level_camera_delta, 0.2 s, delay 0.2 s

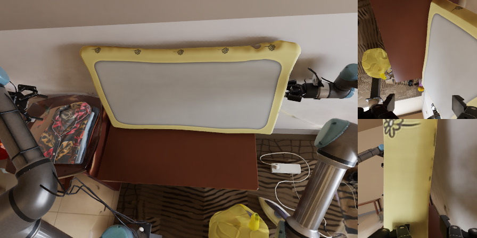R 360 999 671, -100 -1 9, 9 27 96, 47. L -625 712 476, 74 66 9, 9 -22 97, 87. Camera 1687, -12 87 48, 99 13 0

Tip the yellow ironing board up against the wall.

R500499499500500500502 L500500500500500500501
